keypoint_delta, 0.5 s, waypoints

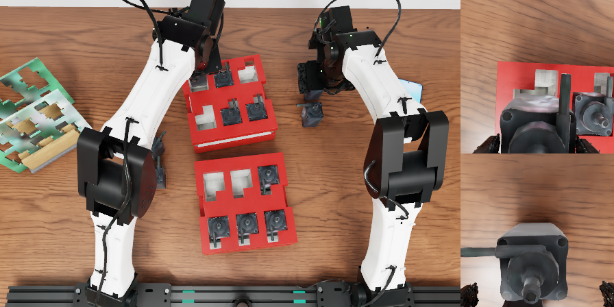R 217 830 457, -2 97 23, 100 0 7, 75. L -74 747 459, -5 92 38, 98 -3 20, 41. Camera 903, 0 95 32, 100 0 0

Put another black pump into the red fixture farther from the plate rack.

R496506506496499503505500503 L502519504457505484538502501
